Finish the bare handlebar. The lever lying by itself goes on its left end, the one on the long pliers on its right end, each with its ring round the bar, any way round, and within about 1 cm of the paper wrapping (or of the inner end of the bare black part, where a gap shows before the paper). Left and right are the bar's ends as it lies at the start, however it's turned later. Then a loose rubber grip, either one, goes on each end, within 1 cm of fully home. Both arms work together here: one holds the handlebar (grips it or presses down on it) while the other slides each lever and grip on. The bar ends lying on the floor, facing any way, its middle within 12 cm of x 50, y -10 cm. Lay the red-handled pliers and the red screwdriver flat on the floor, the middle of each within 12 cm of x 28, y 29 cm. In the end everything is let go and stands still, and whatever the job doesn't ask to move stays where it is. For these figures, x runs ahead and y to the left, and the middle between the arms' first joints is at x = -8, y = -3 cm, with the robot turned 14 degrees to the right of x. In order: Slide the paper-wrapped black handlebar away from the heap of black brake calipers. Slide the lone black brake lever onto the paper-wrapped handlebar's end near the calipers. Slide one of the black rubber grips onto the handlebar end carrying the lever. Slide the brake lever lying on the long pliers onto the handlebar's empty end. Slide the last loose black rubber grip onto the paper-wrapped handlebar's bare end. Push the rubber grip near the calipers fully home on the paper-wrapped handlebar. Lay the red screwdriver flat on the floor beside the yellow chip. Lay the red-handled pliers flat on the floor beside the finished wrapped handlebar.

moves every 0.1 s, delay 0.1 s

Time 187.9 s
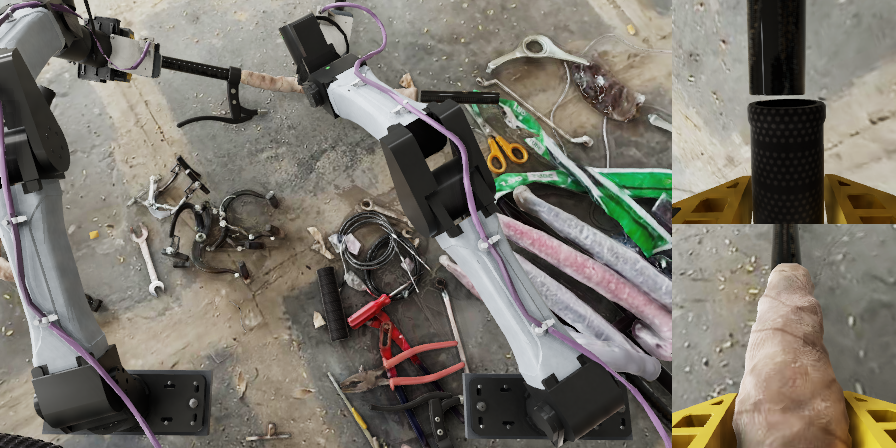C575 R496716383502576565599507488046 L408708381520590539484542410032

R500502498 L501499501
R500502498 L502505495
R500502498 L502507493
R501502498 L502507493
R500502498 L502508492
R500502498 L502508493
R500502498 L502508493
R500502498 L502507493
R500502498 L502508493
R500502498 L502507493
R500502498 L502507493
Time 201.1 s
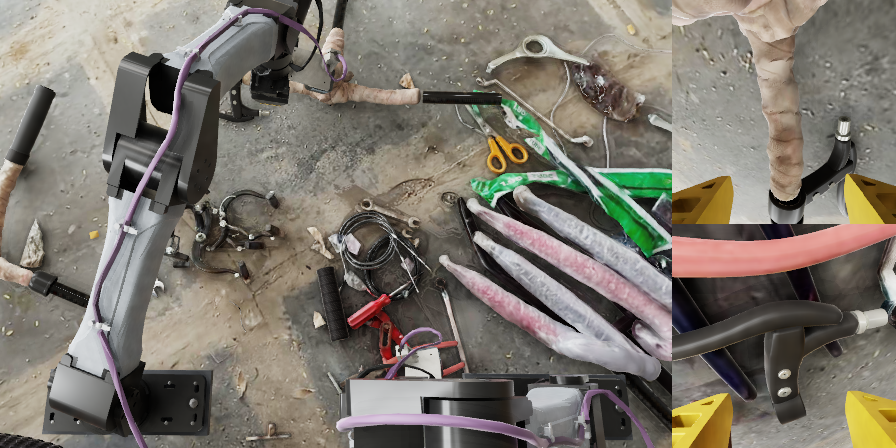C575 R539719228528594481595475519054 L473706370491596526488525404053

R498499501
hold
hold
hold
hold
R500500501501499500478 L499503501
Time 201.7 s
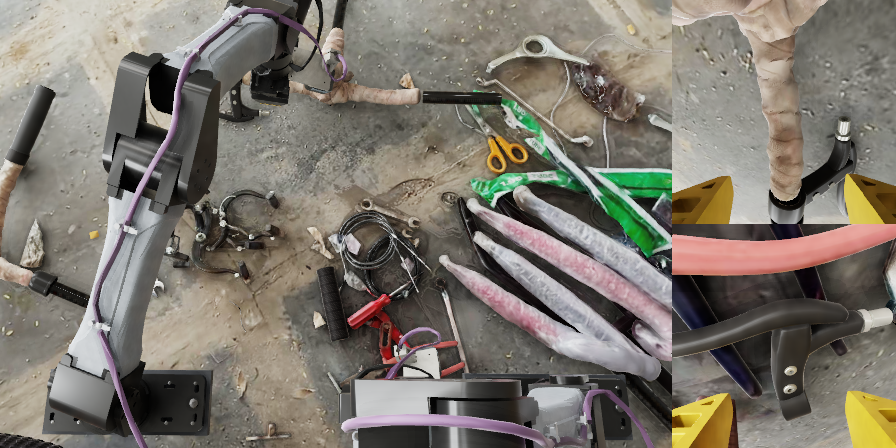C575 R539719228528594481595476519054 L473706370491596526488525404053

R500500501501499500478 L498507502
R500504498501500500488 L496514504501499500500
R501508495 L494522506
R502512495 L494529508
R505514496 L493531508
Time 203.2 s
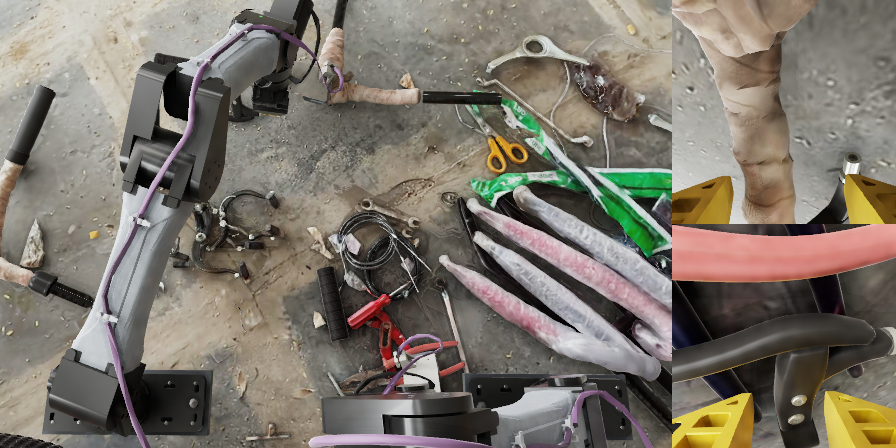C575 R540725227527595484595477522032 L471719371490596524489523403053

R504506498499503498500 L497504509
R503505498499503498500 L498504509
R504504498499503498500 L498504508
R505504498499503497500 L498504507
R503503498499503498500 L498504505
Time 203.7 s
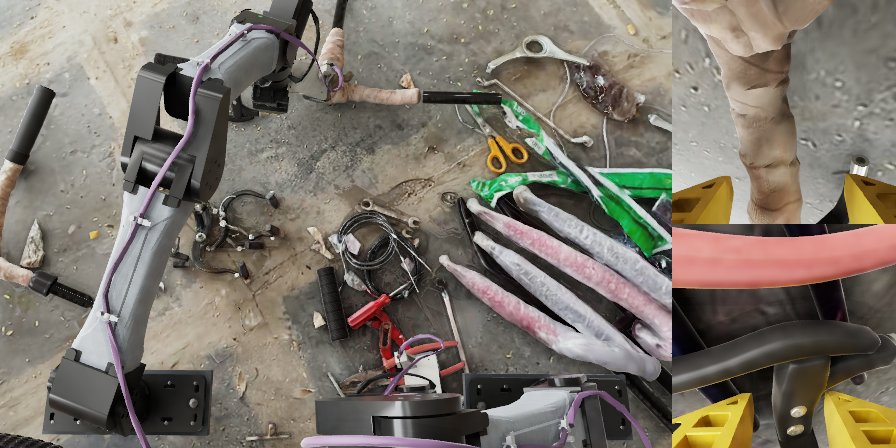C575 R541726227528595484595476522032 L471719372490596526490525404053

R500502498500503499500 L498502504
R497501498 L500500504
R497501498 L501499502
R499500498
hold
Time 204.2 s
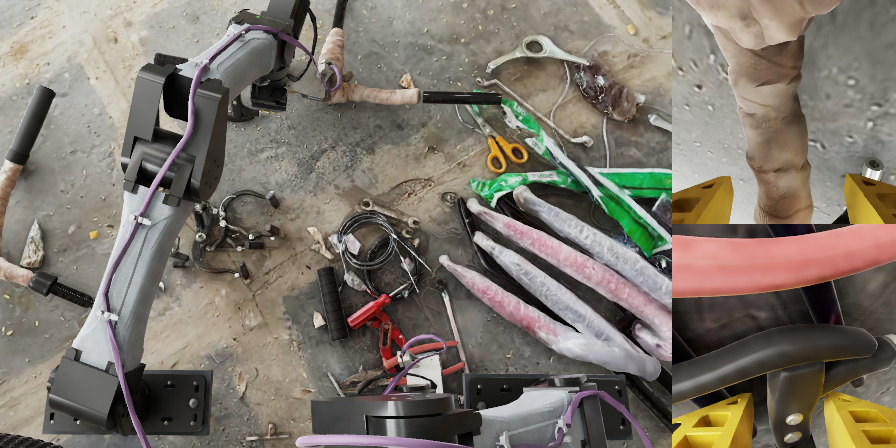C575 R541727227528595483595476519032 L470720374490596527489526404053

hold
hold
hold
R501500500500499500468 L500500499499500500460
R501500500500499500468 L500500499499500500460
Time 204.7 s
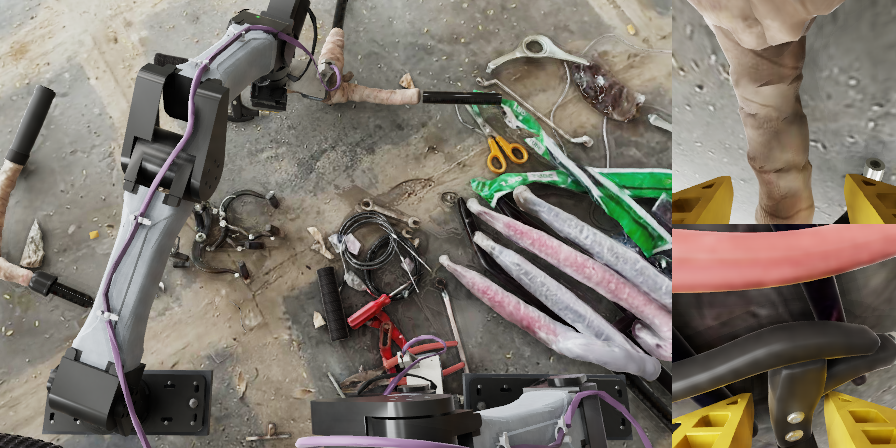C575 R541727226528594483595475519027 L470720374490596527489526404044

R500500500500500500478 L500500499499500500465
R500500500500500500478 L501501498499500500472
R500500500500499500478 L500501498499500500472
L500501498499500500472
L500501498
L501500498
L500501498
L500501498
L500500498
L500500498
L500501498
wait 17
R499497501
R498494501
R496487502
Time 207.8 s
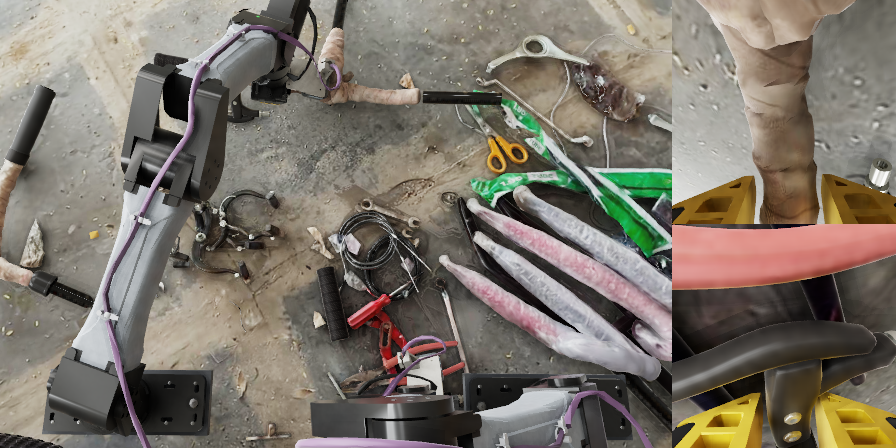C575 R541727226528594483595475520023 L470720374490596528489527404029

R493480503
R490473506
R490469508
R488469519
R486469529501501497490
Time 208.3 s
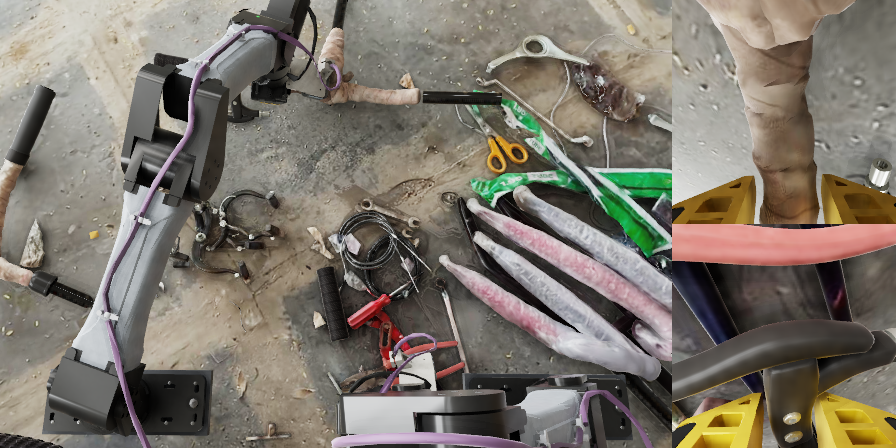C575 R537719227526595482595478521022 L470720374490596528489527404029

R479470538501500497490
R478469542501498497490
R476465546501496496490
R476462549501496495490
R477463558501492498490
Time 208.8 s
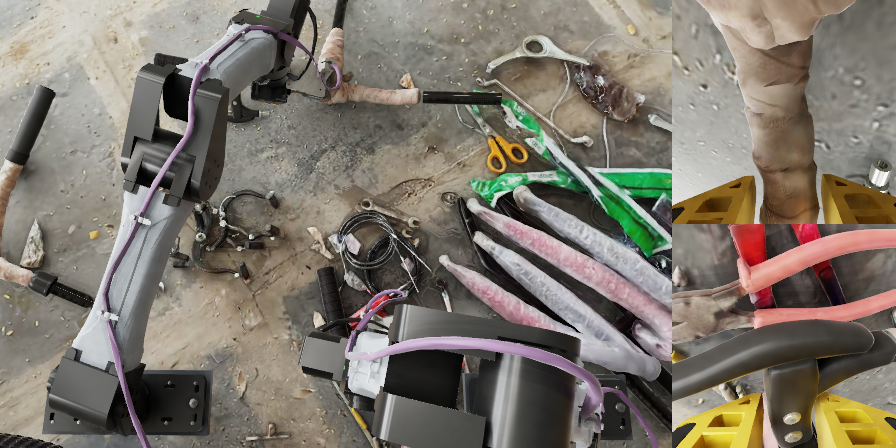C575 R522709244524595481596480518022 L470720374490596528489527404029

R480465564500488501490
R492473573500480505490
R499480579500472509490
R510487584502464510490
R515491586504458510490
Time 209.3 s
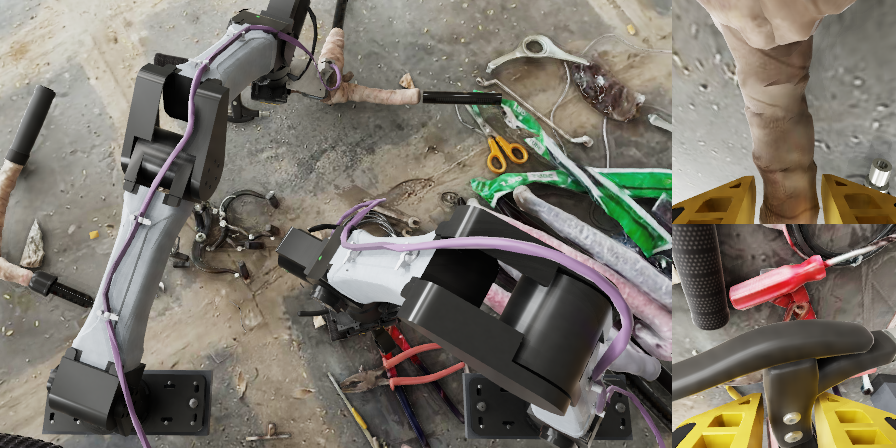C575 R514701269517597483594489532022 L470720374490596528489527404029

R526495581507451508490
R534497576509445507490
R536499571510441503490
R534498570512439501490
R527497574512438497490
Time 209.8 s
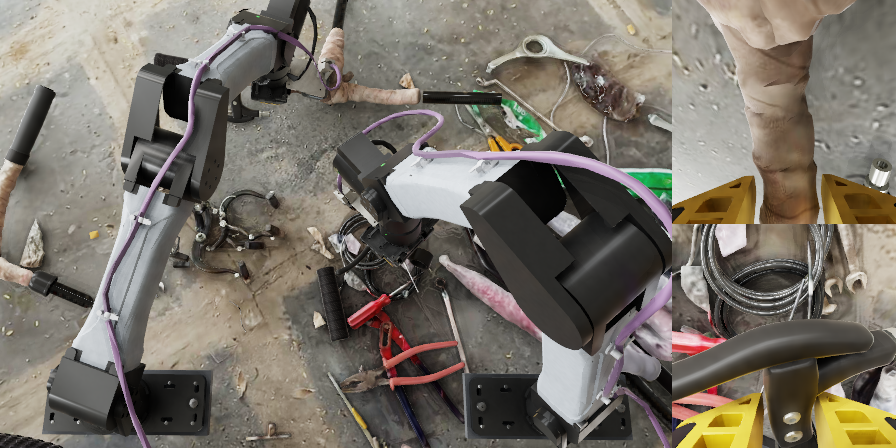C575 R526700297513599495564495577022 L470720374490596528489527404029

R522496580512437493490
R518496585512438489490
R515497590512439487490
R516505585510442484490
R518514580509445482490
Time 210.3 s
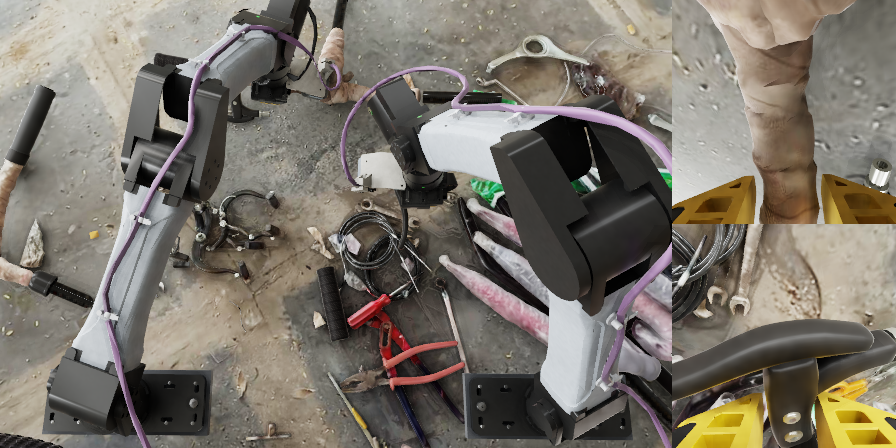C575 R535701322518598513495487599022 L470720374490596528489527404029

R514531559508460485490
R511543540507474490490
R505543526507486494490
R502538523509493498490
R500524527511498500490
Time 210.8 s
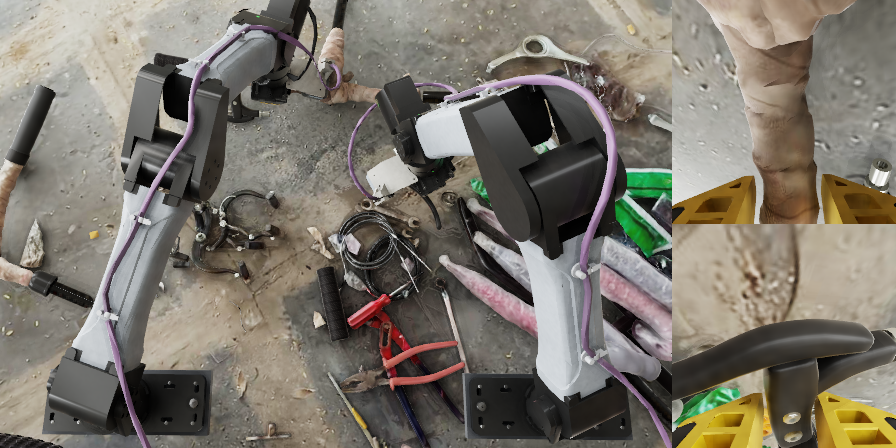C575 R540720332524595520452494587022 L470720374490596528489527404029

R498515529512500502490
R498509529511501502490
R499508527510502501490
R500506524509502501490
R501504522508502501490
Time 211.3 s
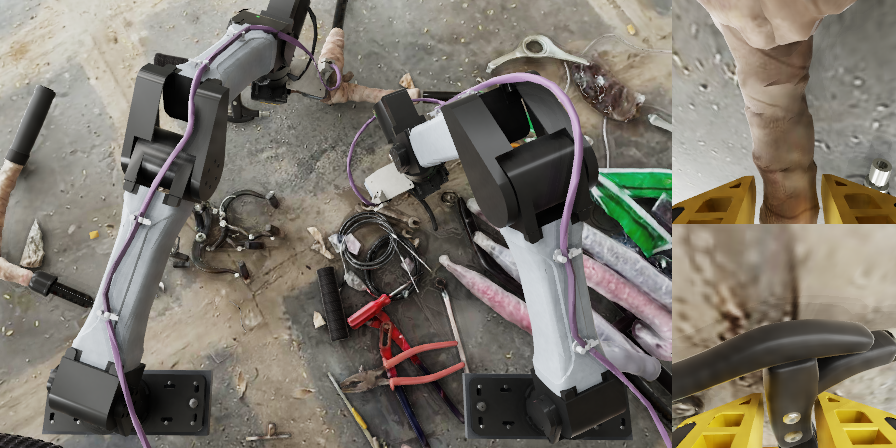C575 R539727335523595523450491586022 L470720374490596528489527404029

R502501520508502501490
R502498519508502501490
R503498518507503500490
R503498517507503500490
R503498517507503500490
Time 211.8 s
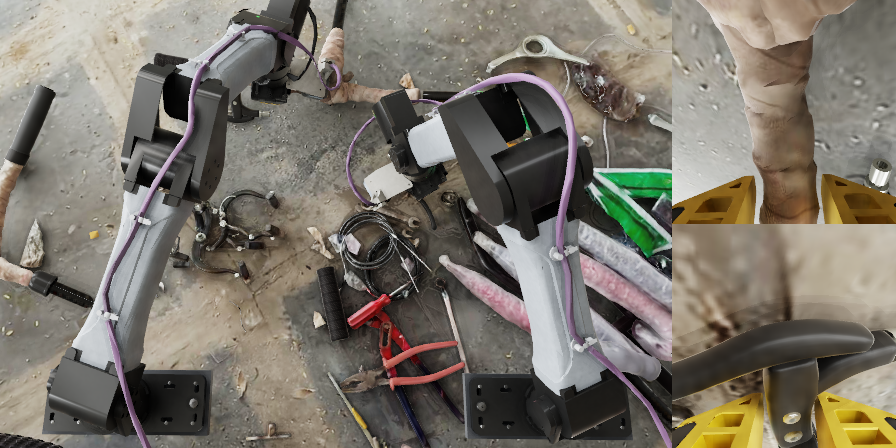C575 R539727335523594524450490586022 L470720374490596528489527404029

R503498517507503501490
R503498514506503501490
R503498511505502500490
R501498507503501500490
R499499503
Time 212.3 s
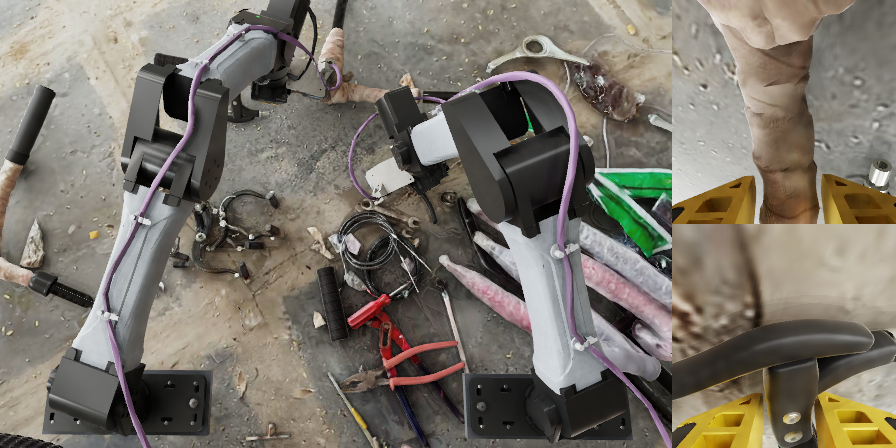C575 R540727339523593528451486586022 L470720374490596528490527404029

hold
hold
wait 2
R500501499500500500522
R500501499500500500522
R500501499500500500519
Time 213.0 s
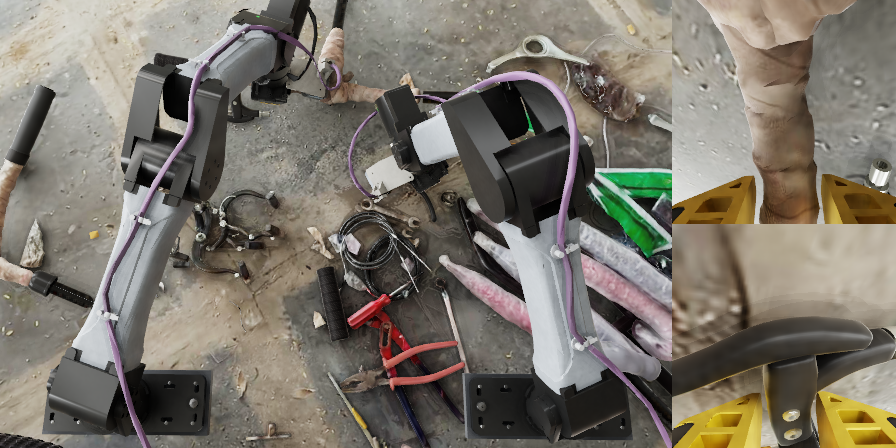C575 R540727340523593529451485586033 L470720374490596528490527404029

hold
R500501498
hold
R497488494
R494476490
R492466488502515505500
R490456490506530509500
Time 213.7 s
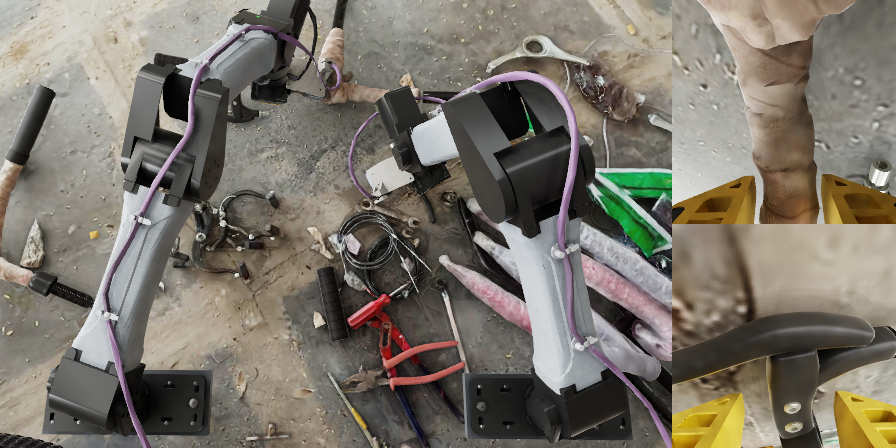C575 R540726337524593528454486588042 L470720374490596528490527404029

R489461496511548514500
R493473497513561517500
R499485496514569519500
R500488499515574520500
R499490501516576520500
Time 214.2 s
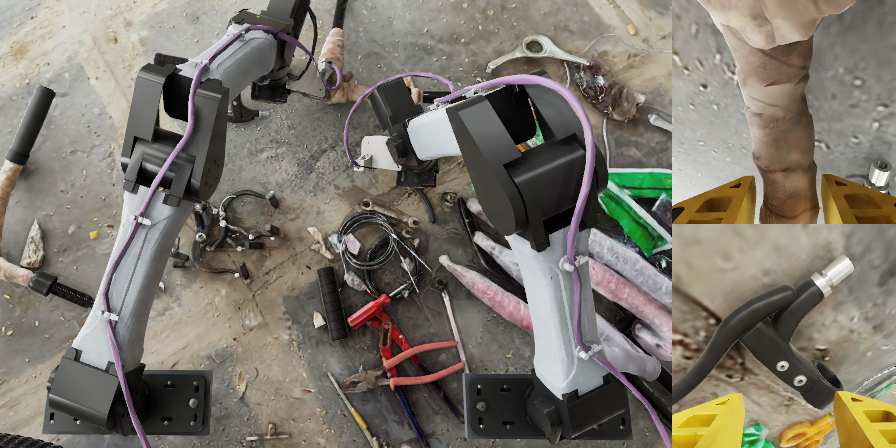C575 R538719337524594526523469592042 L470720374490596528490527404029

R499491502517577519500
R500495501517578518500
R502499498516578518500
R504502496515578517500
R505503494515578516500
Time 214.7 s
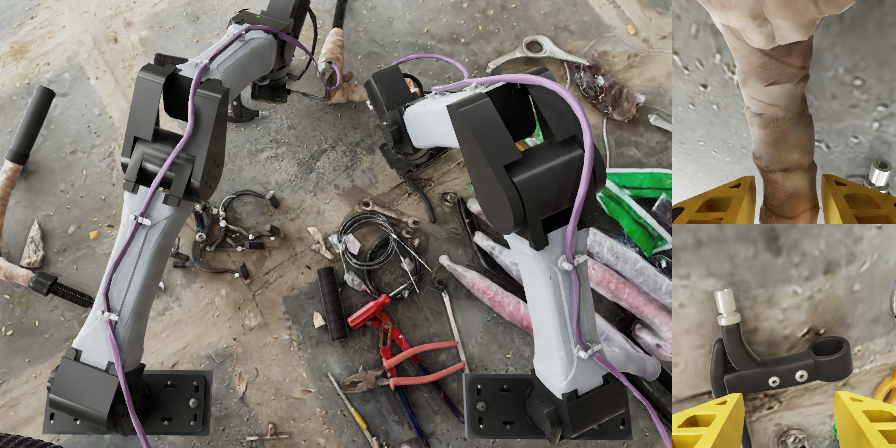C575 R536718340524594525591469528042 L470720374490596528490527404029

R504502494516578515500
R503501495516579515500
R503501496516576514500
R504501496516574512500
R505501494512560509500
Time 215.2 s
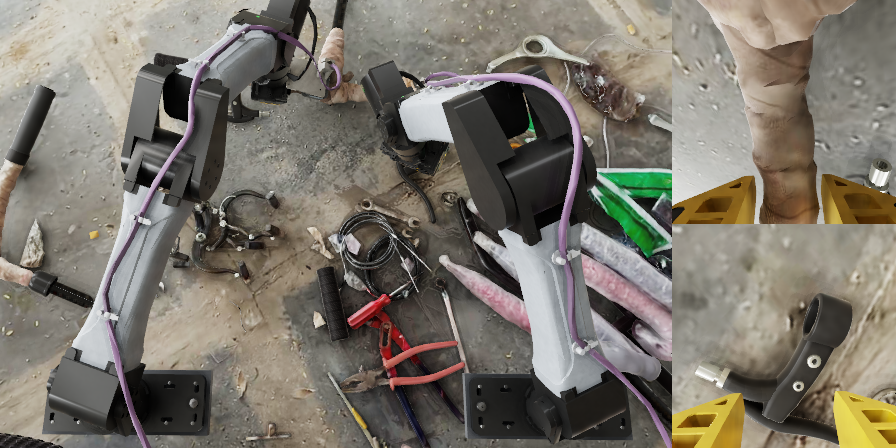C575 R536718341526594522584489447042 L470720374490596528490527404029

R506501493508547506500
R506500493504529503500
R506500493501517501500
R506499493499509499500
R505499493498505499500
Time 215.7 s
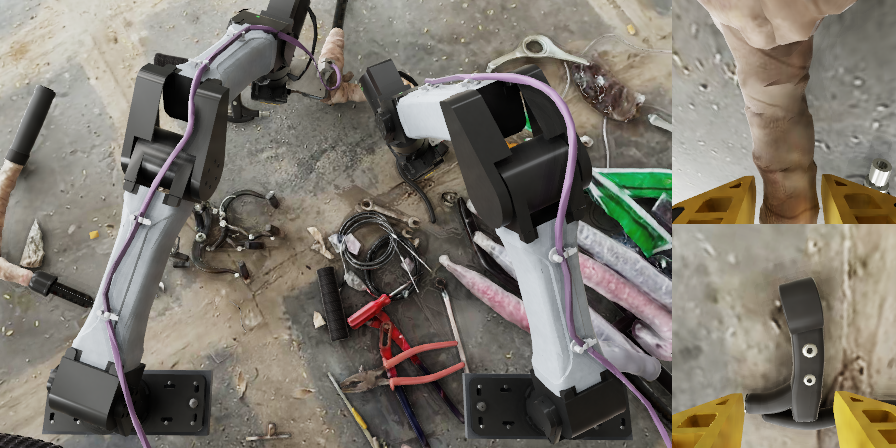C575 R536719341527594520552504415042 L470720374490596528490527404029

R506499493497503498500
R506500493497502498500
R505499494497501498500
R504499496
R503499498
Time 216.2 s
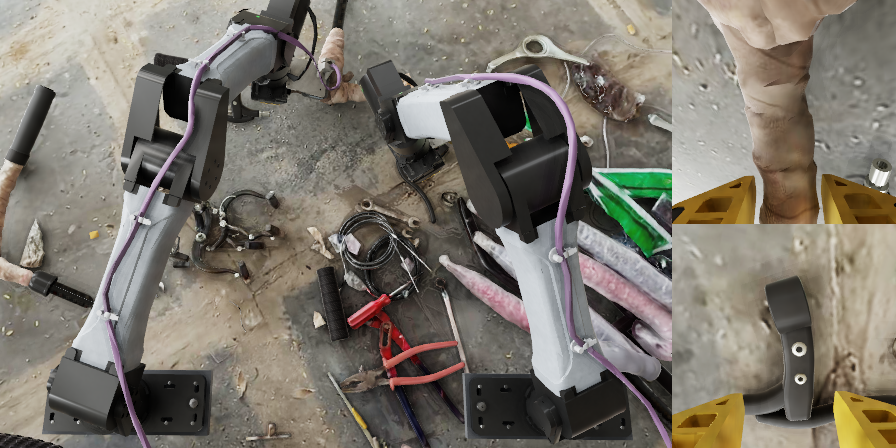C575 R537719339528594518549502413042 L470720374490596528490527404029

R502499500
R501499502
R501499502
R500499502
hold
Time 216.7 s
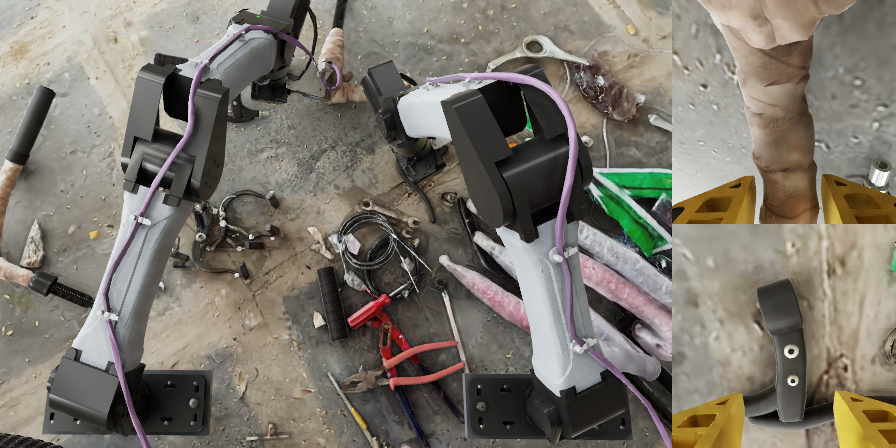C575 R537719339529594517549501413042 L470720374490596528490527404029

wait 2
R503503499500498500500
R506507497500495500500
R508511497500495500500
R508515497499495500500
R506516499500496500500
R505519500500497500500
R503515499
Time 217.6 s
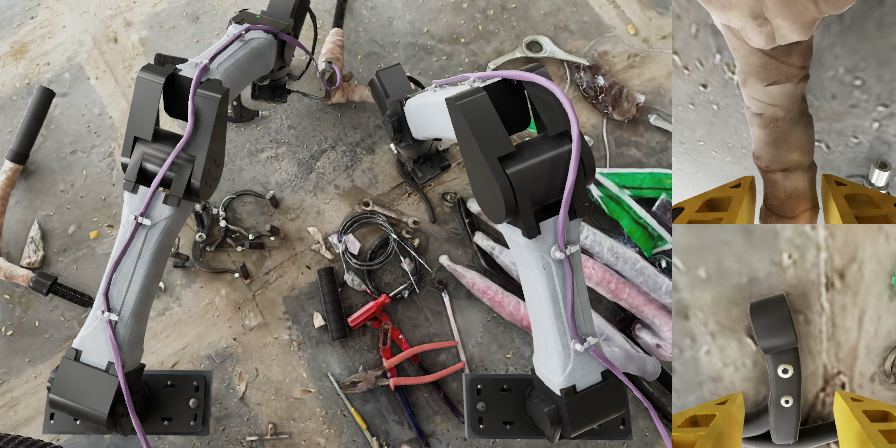C575 R540722339529594517550500414042 L470720374490596528490527404029

R502513500
R501511502
R501511504
R501512505
R501511507
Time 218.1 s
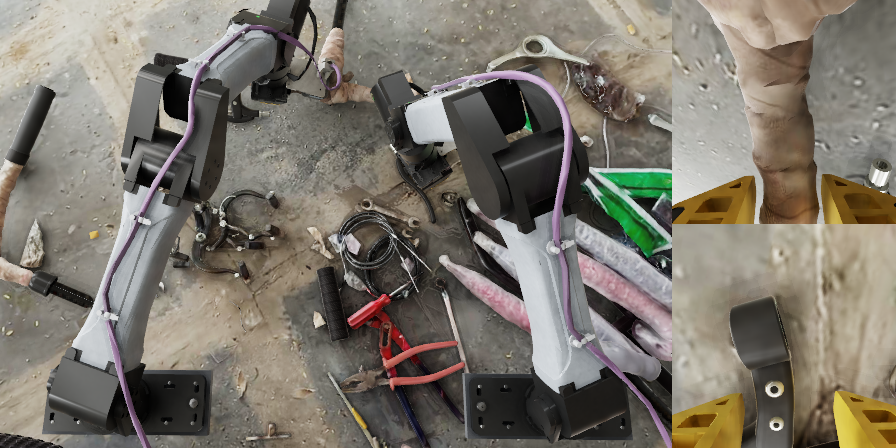C575 R542726338530594516550498414042 L470720374490596528490527404029

R499509510502497501500
R498505510502497501500
R497503508502497501500
R497502505502498501500
R498502504
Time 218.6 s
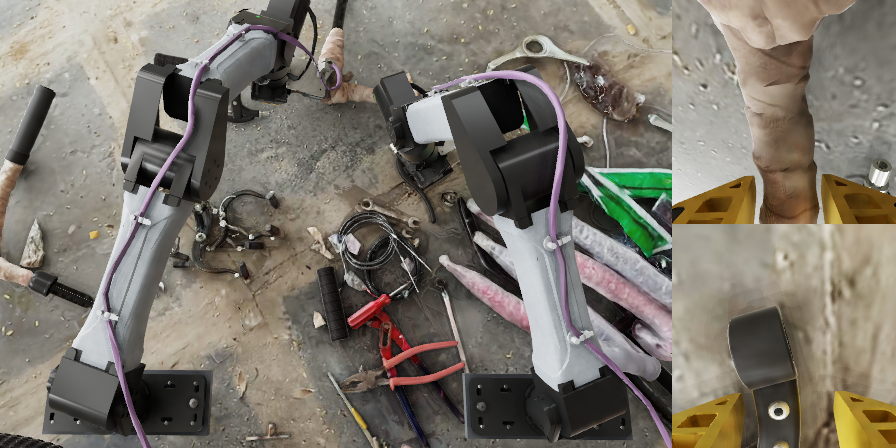C575 R542728340529594516551499414042 L470720374490596528490527404029

R498502504
R498502504
R498502503
R499502502
R499502500
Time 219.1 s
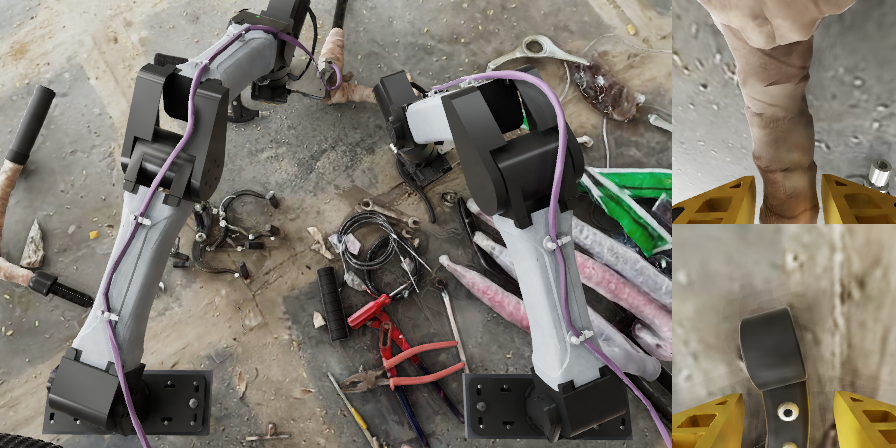C575 R542728341529594518552500414042 L470720374490596528490527404029

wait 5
R500501498
hold
hold
hold
hold
R500500499499500500460
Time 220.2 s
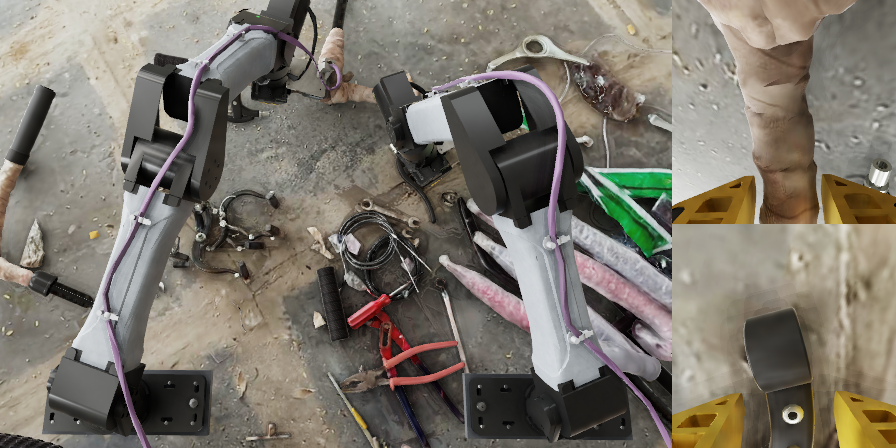C575 R542729341529594518552501415042 L470720374490596528490527404029

R500500499499500500460
R500500498499500500480
R500500499499500500480
R500500499499500500480
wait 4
R498493498
R496487497 L500501499
R489467493 L500502499
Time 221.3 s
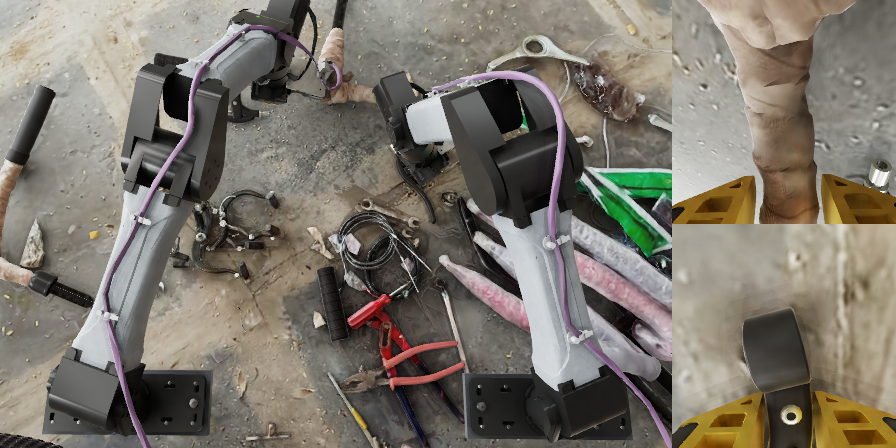C575 R542729341529594518552500415021 L470720374490596528490527404029

R484447490 L500503499
R480421488501499501490 L500502499
R475401493504498502490 L500502499
R503410506504490504490 L500502499
R535429514501482504490 L499503499
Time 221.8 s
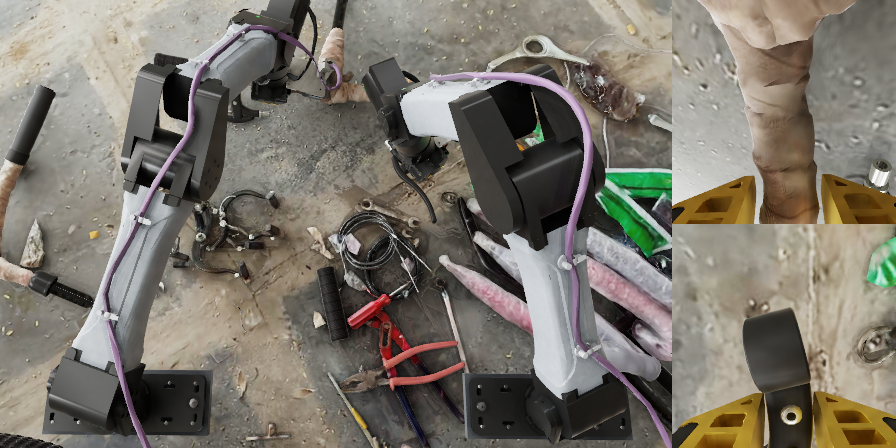C575 R536706338528594519556500417021 L470720374490596528490527404029

R566461517498474502490 L499503499
R583481523498470499490 L499503499
R581488531502463498490 L500502499
R569484541507458498490 L500502499
R553488547512457498490 L500502499
